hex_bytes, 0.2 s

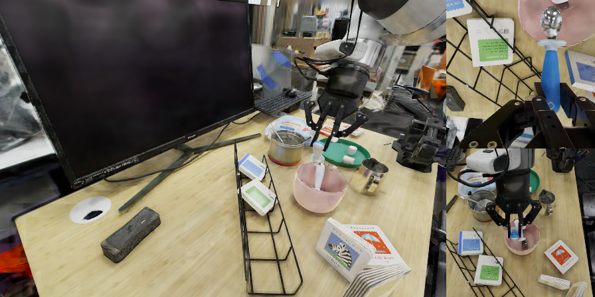R 228 243 419, -30 87 -39, 82 3 -57, 23. Camera 439, 2 53 85, 100 -3 0

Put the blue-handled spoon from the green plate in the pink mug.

8A87E694B7E87B97BBFFF
